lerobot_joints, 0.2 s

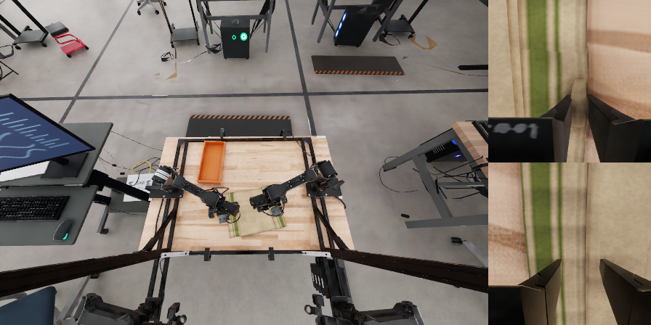R joints 19 108 71 -54 -7 -89, -122 -154 42, -12 -6 -99, -29 96 -2, 34. L joints -22 110 66 -31 7 58, -164 109 17, -20 -19 -96, -17 97 -15, 12. Camera -288 -9 1029, 42 1 -91, -1 -100 -2
{"right_j1.pos": 19.0, "right_j2.pos": 108.4, "right_j3.pos": 71.2, "right_j4.pos": -54.0, "right_j5.pos": -7.2, "right_j6.pos": -88.8, "right_grip.pos": 42, "left_j1.pos": -22.2, "left_j2.pos": 109.9, "left_j3.pos": 65.6, "left_j4.pos": -30.7, "left_j5.pos": 6.8, "left_j6.pos": 58.1, "left_grip.pos": 15}

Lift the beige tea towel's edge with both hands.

{"right_j1.pos": 19.0, "right_j2.pos": 109.3, "right_j3.pos": 71.3, "right_j4.pos": -53.3, "right_j5.pos": -7.2, "right_j6.pos": -88.8, "right_grip.pos": 33, "left_j1.pos": -22.2, "left_j2.pos": 109.9, "left_j3.pos": 65.6, "left_j4.pos": -30.7, "left_j5.pos": 6.8, "left_j6.pos": 58.1, "left_grip.pos": 6}
